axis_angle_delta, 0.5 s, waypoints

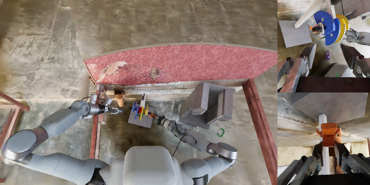R 450 -98 157, 58 64 -50, -74 67 0, 22. L 396 142 466, 13 -75 -65, -40 -64 66, 52. Camera 53 30 1549, 40 -1 -91, -1 -100 0

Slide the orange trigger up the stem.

right position: -2.8 9.0 2.5; rotation: 0.01 -0.03 1.00 22.0; gripper: 0.0
left position: 0.0 0.0 0.0; rotation: -0.68 0.56 0.47 0.1; gripper: 5.2
